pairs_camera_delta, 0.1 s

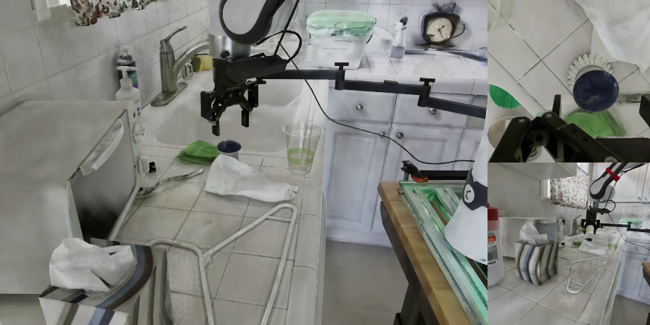R -29 -76 937, 0 89 46, -78 29 -55, 82. Camera 673, 0 -89 -46

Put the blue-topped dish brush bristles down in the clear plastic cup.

position x=-5 y=+38 z=+24 rotation rx=+0.1 ry=-0.5 rz=+0.1 grip=-1
